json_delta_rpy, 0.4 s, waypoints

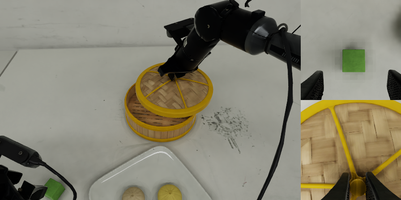R 468 -24 151, 39 25 -89, 53 -85 0, 14. L 192 288 108, 45 -22 -87, -44 -90 0, 60. Camera 14 47 526, 69 -1 -72, -2 -100 -1

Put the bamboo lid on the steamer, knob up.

{"right": {"position": {"x": -9.2, "y": 37.9, "z": -16.1}, "rotation": {"roll": -0.1, "pitch": -0.4, "yaw": 2.1}, "grip": 0.00}, "left": {"position": {"x": 0.0, "y": 0.0, "z": -0.1}}}
